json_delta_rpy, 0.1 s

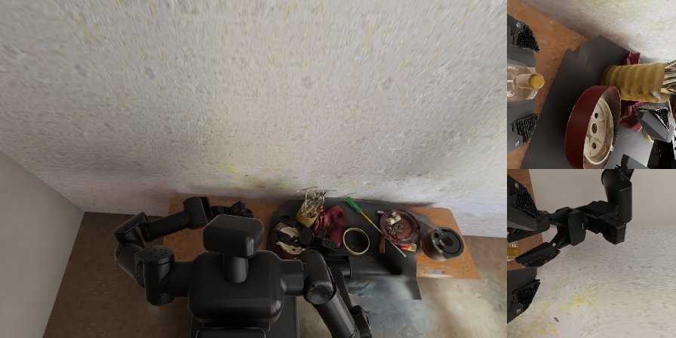R 278 -154 207, 41 91 6, 91 -41 -3, 45. L 324 -44 126, 12 -70 -70, -99 -17 1, 40. Camera -125 -49 1398, 51 0 -86, 0 -100 0

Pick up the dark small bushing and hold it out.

{"right": {"grip": 0.56}, "left": {"position": {"x": 0.1, "y": 7.5, "z": 12.7}, "rotation": {"roll": 0.4, "pitch": 0.4, "yaw": -0.4}}}
